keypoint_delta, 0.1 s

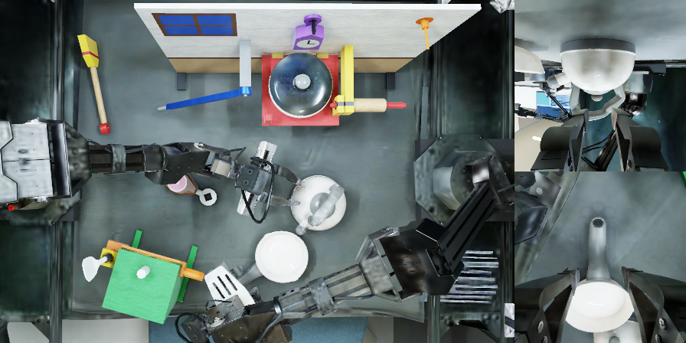R -4 815 -218, 13 98 11, -56 -2 83, 46. L 103 773 -30, 92 19 -34, 34 0 94, 28. Camera 868, 2 100 2, 100 -2 0

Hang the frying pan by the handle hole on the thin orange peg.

R501488497499502495493501502 L500500500498500496501500504
